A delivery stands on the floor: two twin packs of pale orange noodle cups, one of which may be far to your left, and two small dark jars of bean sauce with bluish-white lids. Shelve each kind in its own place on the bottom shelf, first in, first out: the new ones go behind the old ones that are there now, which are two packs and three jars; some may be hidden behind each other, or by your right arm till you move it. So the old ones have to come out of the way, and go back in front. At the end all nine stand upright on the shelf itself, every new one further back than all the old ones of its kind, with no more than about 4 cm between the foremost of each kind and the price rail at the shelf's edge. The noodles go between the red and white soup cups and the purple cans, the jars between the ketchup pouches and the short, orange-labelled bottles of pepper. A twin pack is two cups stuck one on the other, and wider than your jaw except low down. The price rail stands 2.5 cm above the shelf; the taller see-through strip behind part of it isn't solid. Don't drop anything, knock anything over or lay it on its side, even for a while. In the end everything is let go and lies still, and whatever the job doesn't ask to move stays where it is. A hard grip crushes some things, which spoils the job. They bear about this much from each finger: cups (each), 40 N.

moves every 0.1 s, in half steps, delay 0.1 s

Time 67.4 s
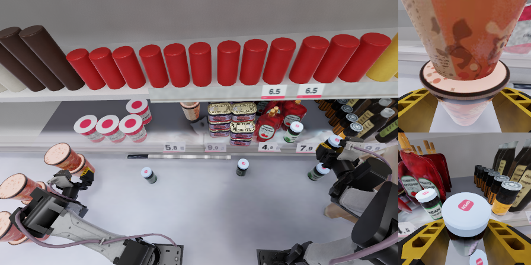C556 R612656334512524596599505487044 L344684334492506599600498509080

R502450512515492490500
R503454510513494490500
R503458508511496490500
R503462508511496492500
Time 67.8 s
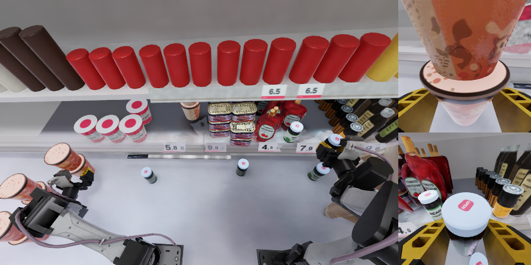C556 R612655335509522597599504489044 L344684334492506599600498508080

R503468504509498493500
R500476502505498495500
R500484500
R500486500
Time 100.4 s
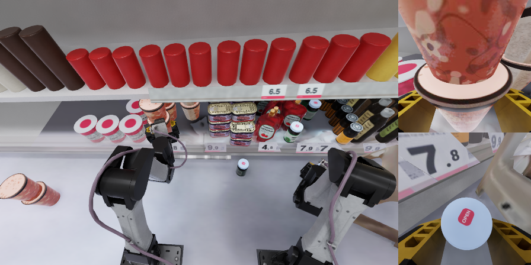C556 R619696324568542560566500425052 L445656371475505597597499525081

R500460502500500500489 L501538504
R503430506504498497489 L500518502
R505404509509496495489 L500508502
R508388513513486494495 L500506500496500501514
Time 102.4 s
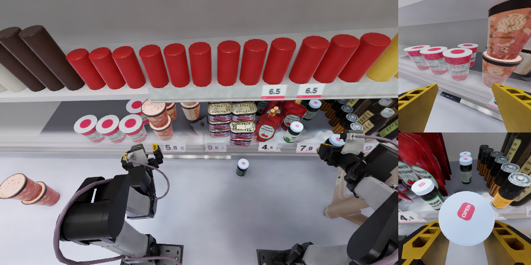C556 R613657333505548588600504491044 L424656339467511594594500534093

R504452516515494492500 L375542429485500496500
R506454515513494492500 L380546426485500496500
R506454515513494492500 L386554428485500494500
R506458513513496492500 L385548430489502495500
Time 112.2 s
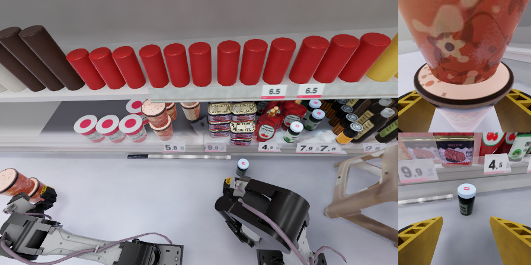C556 R530687313523534591597499476077 L302683307446506584584498554082

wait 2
R503504510 L513498506
R505508521 L526492510500502500500
R510518543 L555482520500504498500
R507526560 L578458533500508500500
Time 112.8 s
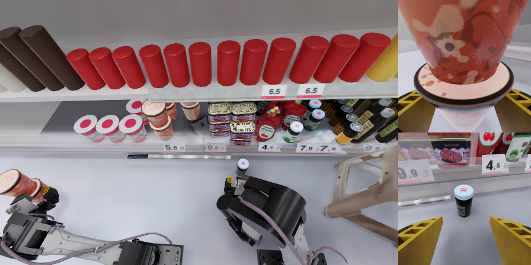C556 R533687314526532591596499473077 L305686307447507584584497554082

R500530571498492500500 L600424546501510506500
R494530574496490501500 L611398553501510510500
R490528570496488501500 L617398552501510510500
R487522566498488502500 L620410547501508506500
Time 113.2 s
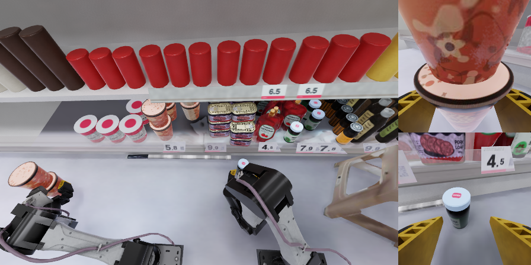C556 R537693324529533590596498470077 L325680314453508588588496547082

R484516557501488504500 L623424543501506504500
R485512549501488504500 L625430540498506502500
R481504535501488504500 L627434540501506504500
R479500525503490506500 L627432538501504506500
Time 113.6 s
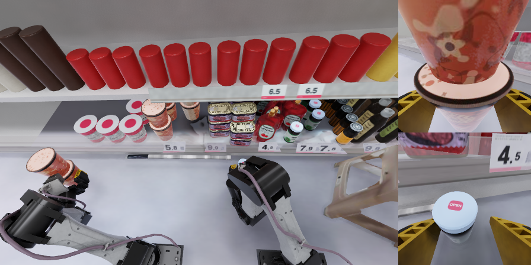C556 R539696331528534590596496472077 L348670322461509591592496540082

R478496517503490506500 L627440536501504504500
R480496515503492506500 L626446532500504502500
R482496515503494506495 L628448530503504504500
R484496514505494505495 L627452528503506504500
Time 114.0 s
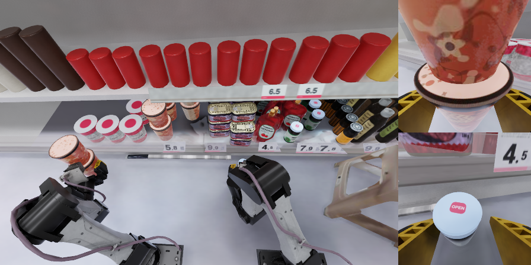C556 R538696332526535590596496474077 L373662329468510594595498532082

R488496512503496506489 L629458524502506502500
R493498507500498502489 L628460520502506502500
R496498503500498502489 L630464516504506499500
R498496502500500502489 L629470514504506499500
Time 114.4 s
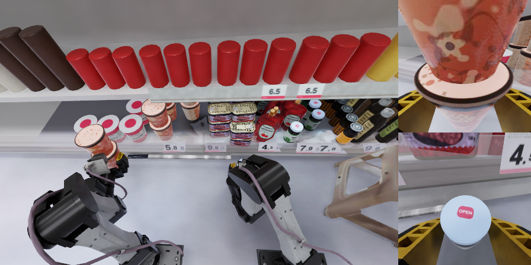C556 R536696334523534591597498476062 L398656335479509597598500521082

R498468500500500502489 L626478508502506498500
R500438500502500500489 L626480506502506498500
R508408503507502503489 L623480500503506495500
R520404497507504505489 L623484498501506496500
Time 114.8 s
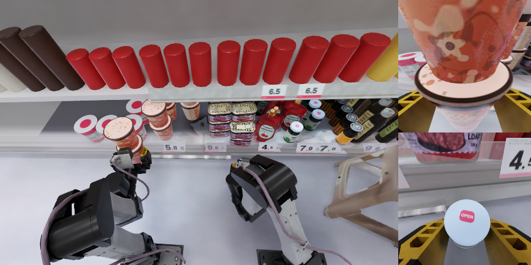C556 R536692334523536590597497476045 L425652338492507599600501508082

R559408487505512503489 L622490492501504496500
R589396487509518505495 L620490491501504496500
R622388488511524505495 L613490488501502496500
R636392488510526503495 L607488486501500496500
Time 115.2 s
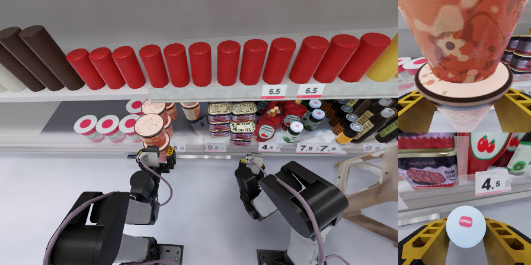C556 R547680332528539588595497470044 L452650338507506600600502493082

R640396490512524500505 L589488489501496496500
R637400494512522498500 L574486495501492496500
R635404501510518499500 L551480507503486495500
R634404507510516497500 L538480515505482493500
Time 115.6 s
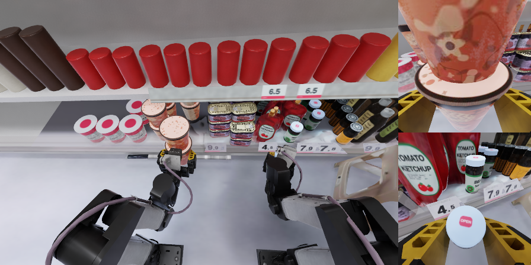C556 R573667329544539581588498453044 L471650334514508599599503485082

R629396526514510498500 L516488524503480493500
R623384541520506497500 L501500532499482496500
R604400548520502495500 L492508546499486496500
R586420546517498493500 L496514555501490496500
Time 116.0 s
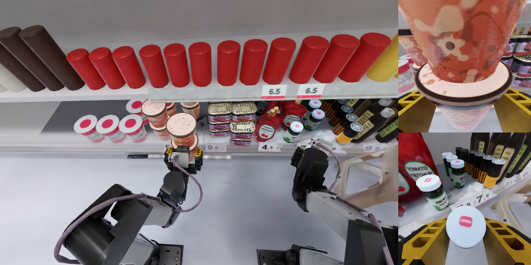C556 R598658329554540574581498442044 L476650337510507599599502490082

R557452542511494494500 L497516549501492496500
R539474535508494497500 L498514539501494496500
R518472530510494497500 L499506524501496496500
R510458527513496494500 L501498518503498495500
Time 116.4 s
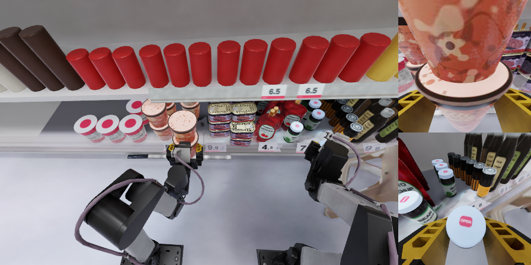C556 R608657332554541573581498441044 L476653342506507600600503493082

R506448525515496494500 L500494514503498493500
R508448525515498492500 L500492512503498495500
R507448523515498492500 L500494512
R509450521515500494500 L500494512
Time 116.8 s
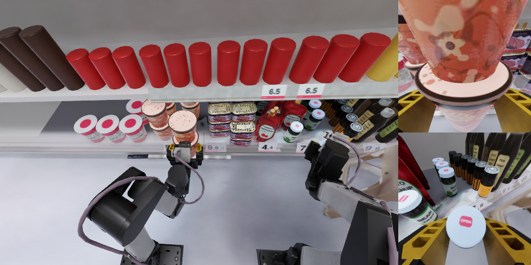C556 R608657333553541575582499443044 L476654343506507600600503494082

R507460517511500494500 L499494510
R503474508508500497500 L499496506
R500486502
R500490500
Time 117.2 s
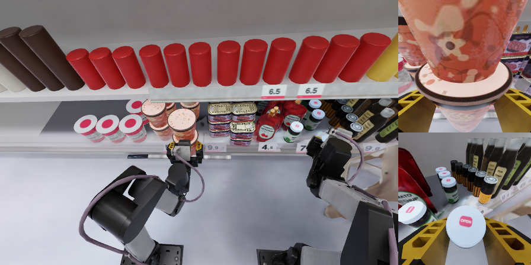C556 R609653335554536576582499443044 L476653344506506600600501494082

R500490500
R500490500
R500492500
R500492500
R500494500
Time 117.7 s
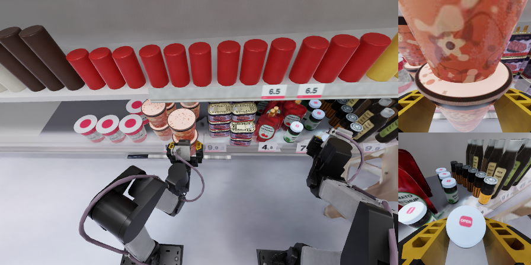C556 R609652335554535577582500443044 L476653344506506600600501494082

hold
hold
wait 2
R505486505 L502506514
R510470511 L502510530
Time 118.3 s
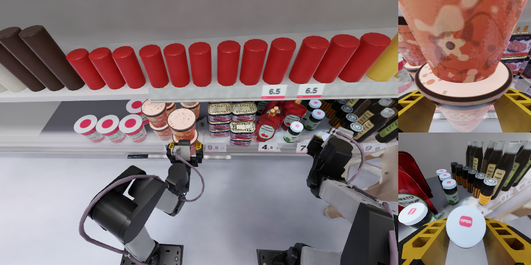C556 R609651335554535577582500443044 L476653345505506600600501494082

R517464522 L502508526
R522466529 L502502512
R538488551 L504498501
R550514569 L504498499
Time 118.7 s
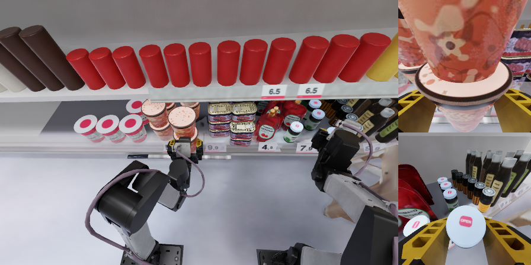C556 R612643340555532578582501442044 L475654348505506600600501495082

R556542577490498503500
R551550573490498503500
R539554559492498503500 L503498510
R529558546494498503500 L503498520
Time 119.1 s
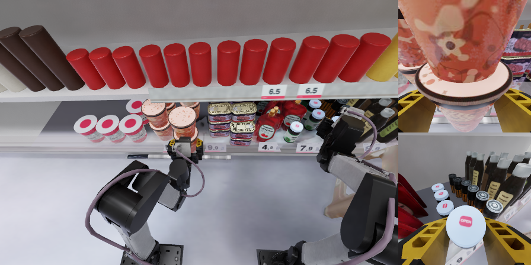C556 R621645352555532577581500442044 L476654348505506600600501495082

R518576526494498503500 L503500532
R510590515492498503500 L501504538
R505590505490498503500 L503508546
R500586498491500505500 L504506552
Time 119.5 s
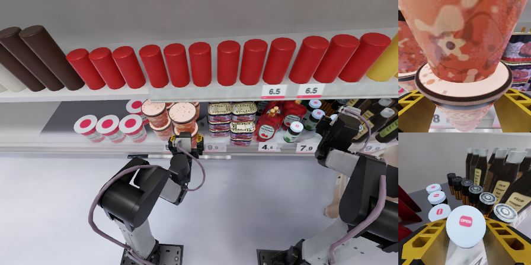C556 R625651357555530578582501442044 L476653354505505600600500495082

R497570492491500505500 L505506560
R494562489489500506500 L505504564
R494558487487500506500 L506510554
R492558487487498506500 L506516544
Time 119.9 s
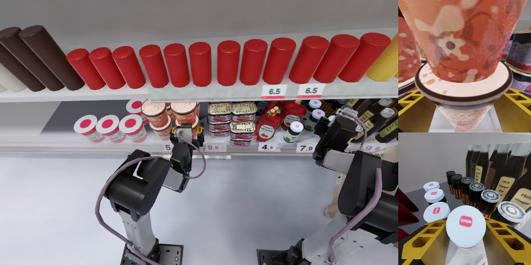C556 R625653358555529578582501442044 L477654364505505600600500495082

R492558487487498506500 L504534526
R492558487487500506500 L502548516
R494554487489500506500 L499546506
R494538489493500505500 L501536504
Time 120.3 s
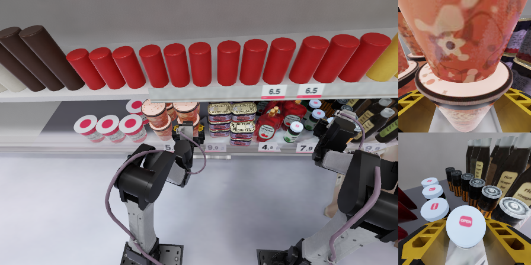C556 R625657357555532577582500442044 L477659369505506600600500495082

R497516494496500503519 L500516502
R499506496498500502519 L498508502
R489496483498500502511 L498508500498500500514
R480484471 L498508500498500500512
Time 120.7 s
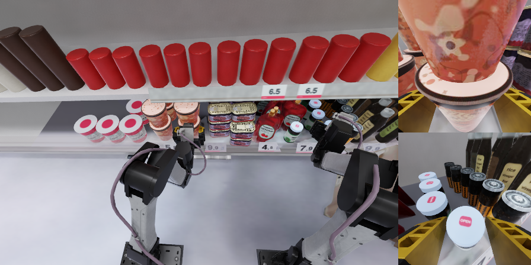C556 R624660357554533577582500442061 L478661369506505600600500494084

R459460443 L498500486496500501508
R445434427 L496498470
R442436423 L494480442
R442454432 L492462416
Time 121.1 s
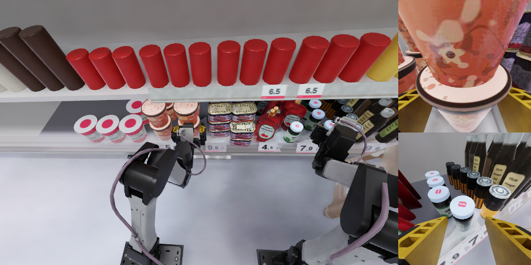C556 R619654347554534577582500443062 L477660368506505600600500494093

R452484446498496502500 L493456398
R464502459494492503500 L494466388
R446504463494470503500 L491484394494496503500
R422504463494448503500 L484488405492494503500
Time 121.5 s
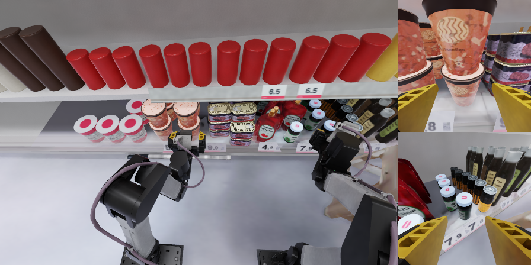C556 R612649339552533579584500445062 L477653354508505600600500492093

R396504465494426503500 L484476419490494501500
R381504471496412501500 L483468424488494502500
R387512484496416501500 L484456430490494499500
R400516492498422500500 L482456434490494499500
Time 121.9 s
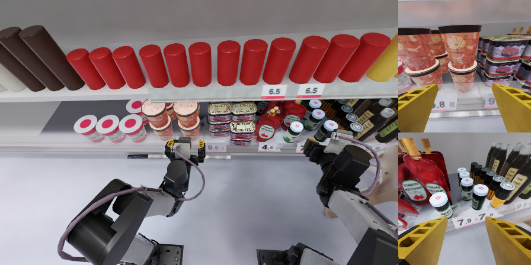C556 R600649332525536590596500473062 L477647342508510599600501492093

R429526510500444502500 L483468442490494499500
R451536523502462502500 L485478450492494499500
R468546527501478504500 L486494462492494499500
R479546521497488505500 L487500469494494501500
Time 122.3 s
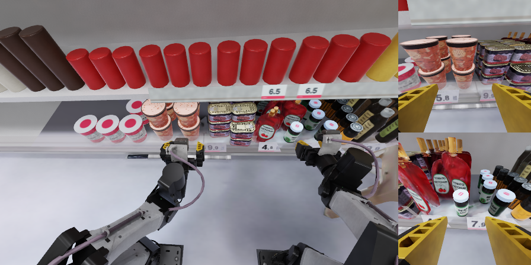C556 R592650335502533595600499499062 L476639335508514599600501492093

R479534511497492505500 L489506479496496501500
R480524505495494505500 L490510485
R484518500495494505500 L492516487494496503500
R484518498495494505500 L492518487494496503500
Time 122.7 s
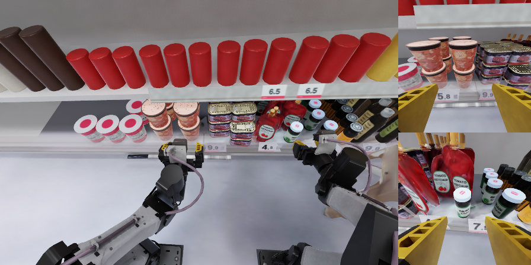C556 R591653337499532595600499501062 L476637333507514599600500493093

R484518498495496505500 L492516489496496503500
R486518498495496505500 L492514489
R488516498494496503500 L492516489
R492514497 L493516491
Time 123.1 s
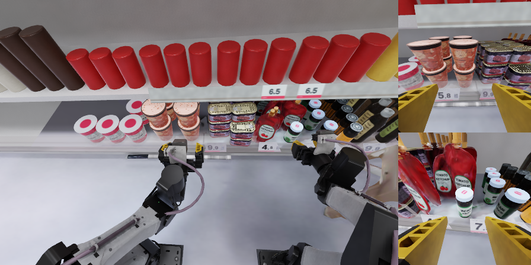C556 R590654337498532595600500503062 L475638332506514599600500494093

R494508499 L495514495
R498506498 L497510496
L500506498
hold
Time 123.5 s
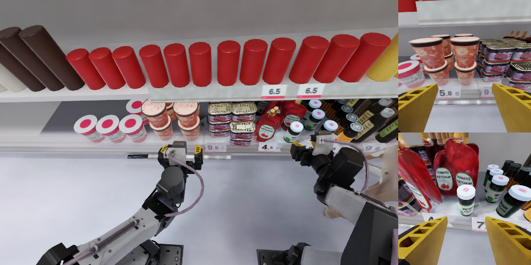C556 R589655337496534594600501503062 L474639331505515599600501495093

hold
hold
R500506514
R500512528
R501516550
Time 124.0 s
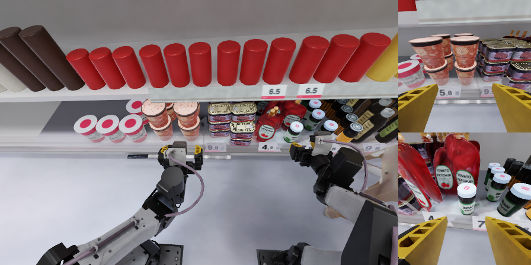C556 R588657337495536593600502505062 L475639331505515599600501495093

R508506570506504497500
R514496581508506497500
R518494580508508497500
R519492574510510499500
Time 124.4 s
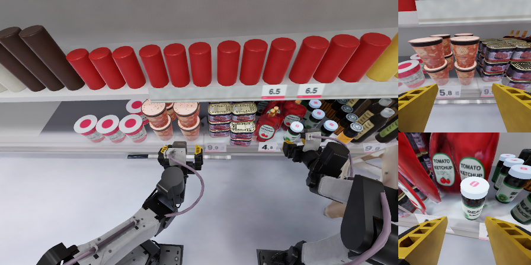C556 R586664346492538592600502508062 L475639331505516599600501495093

R518490568510510499500
R517488560508510499500
R518484554508508499500
R516478540508508499500
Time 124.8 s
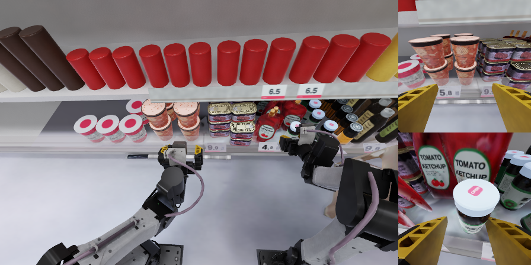C556 R587667354493538592600502507062 L475639331505516599600501495093

R516474530510506499500
R513470522510506499500
R513472522510506499500
R513472520508506499500
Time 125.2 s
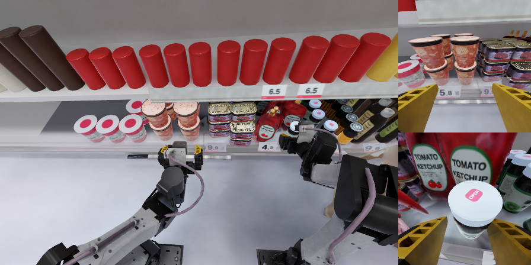C556 R587668355494538592600502506062 L475639331505516599600501495093

R513472520508506499500
R511478517506504499500
R507486509
R505492503
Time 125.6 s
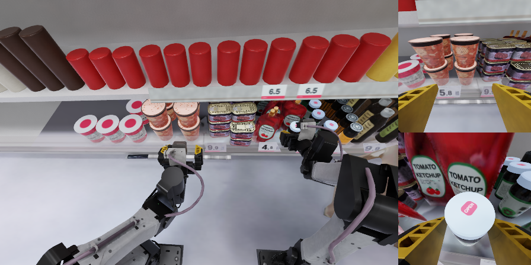C556 R588665358495535594600501505062 L475639331505516599600501495093

R502496502502502500495
R502496502502500498495
R500498500500500500489
R500498500500500500489
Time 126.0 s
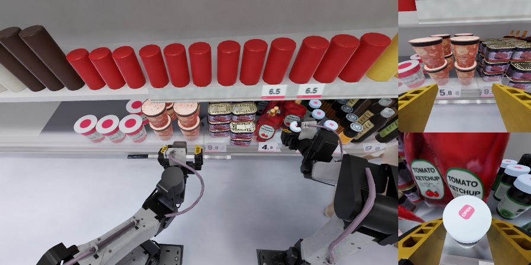C556 R588664358496534594600501504055 L475639331505516599600501495093

R500466500500500500489
R500432500500500500489
R507404495504508497489
R518380495513514494495
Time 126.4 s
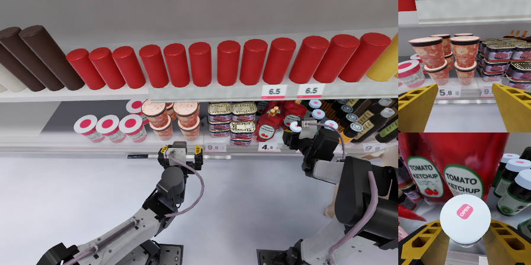C556 R588665357496541591600504502044 L475639331505516599600501495093

R544372496519528491495
R568376492521538491495
R578406495517544491505
R583432500515548494500
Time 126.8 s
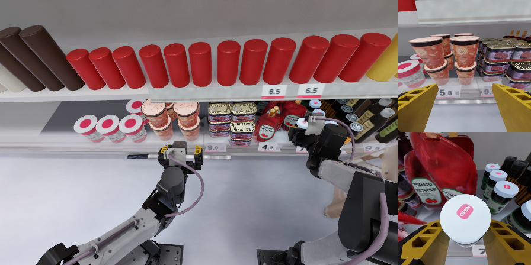C556 R593655355508540591600502490044 L475639331505516599600501495093

R577472513513550494500
R568500524513550494500
R554528524509542495500
R531544516506532497500
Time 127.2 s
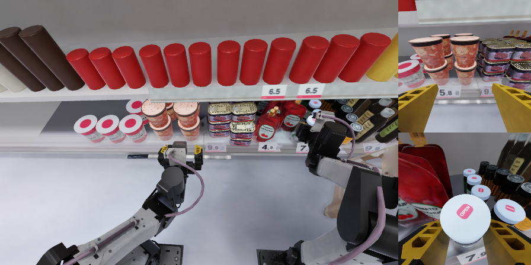C556 R603656357530537588595500468044 L475639331505516599600501495093

R522516509508520497500
R517488504508514497500
R512474502508508497500
R508468503510504497500
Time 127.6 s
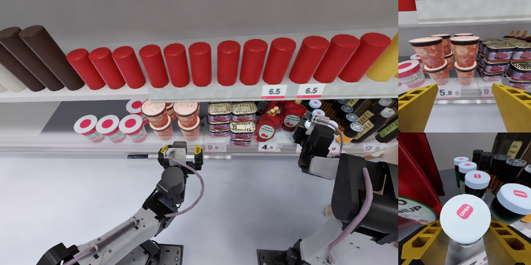C556 R605664358538539584591499459044 L475639331505516599600501495093

R507468505510502497500
R505470505510502497500
R505472503508502497500
R505476503508502497500
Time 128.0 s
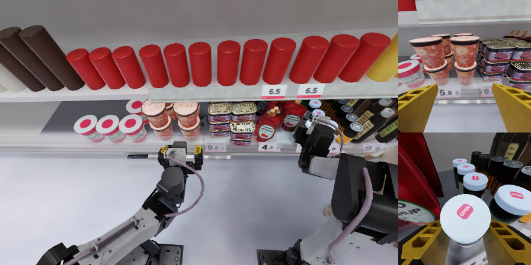C556 R605663358539538584591500458044 L475639331505516599600501495093

R503478504506500497500
R500480502
R500484502
R500484502
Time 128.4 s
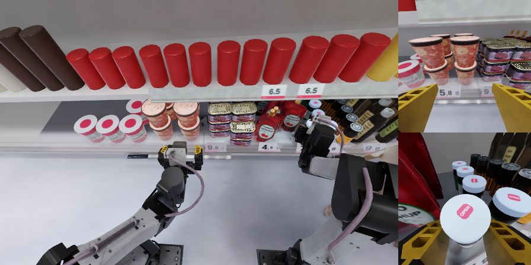C556 R606662358540536584590500457044 L475639331505516599600501495093

R500486502
R500492502
R500496502
hold
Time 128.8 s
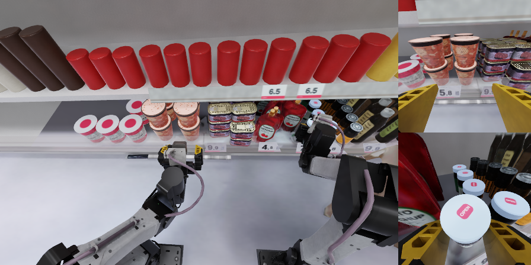C556 R606660358540535585590500457044 L475639331505516599600501495093

hold
R500512498
R501524496
R501536494
R500558488494500503500
R498572484489500506500
